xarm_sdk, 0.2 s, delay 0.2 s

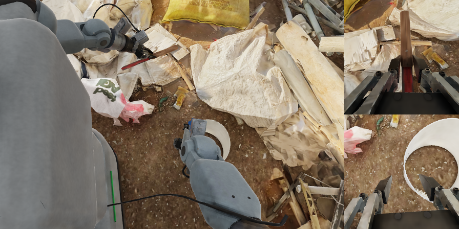R 316 151 138, 2 45 -89, 94 -31 -14, 55. L 268 577 178, 67 18 -72, 26 -97 0, 23. Camera 196 -173 1008, 10 46 -88, 98 -21 0
right.set_servo_cartesian([316.3, 151.1, 138.1, -171.4, -25.3, 68.0])
right.set_gripper_position(462)
left.set_servo_cartesian([267.8, 576.7, 177.9, -179.7, -43.6, 14.8])
left.set_gripper_position(196)

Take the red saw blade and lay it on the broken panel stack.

right.set_servo_cartesian([316.7, 151.3, 138.2, -171.3, -25.4, 68.0])
right.set_gripper_position(464)
left.set_servo_cartesian([276.1, 620.4, 170.6, -180.0, -44.3, 25.5])
left.set_gripper_position(0)
